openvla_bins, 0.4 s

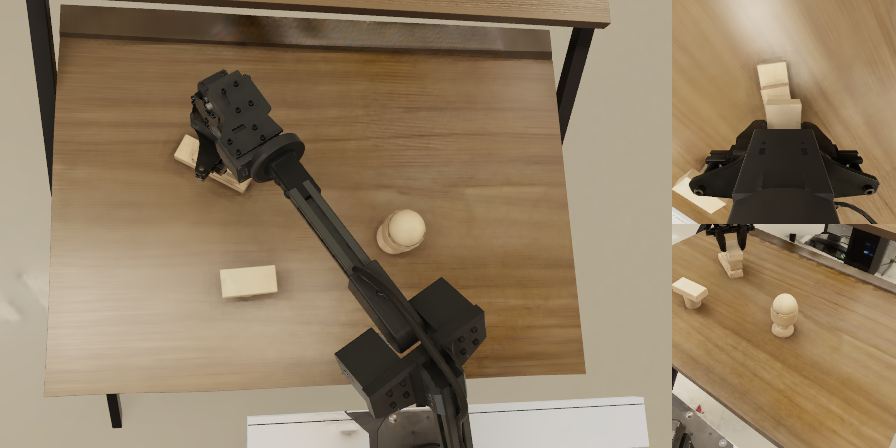R -120 -81 735, -19 19 96, 53 -81 26, 29. Camera 777, 19 -19 -96

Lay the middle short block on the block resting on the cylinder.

143 162 114 135 121 81 95
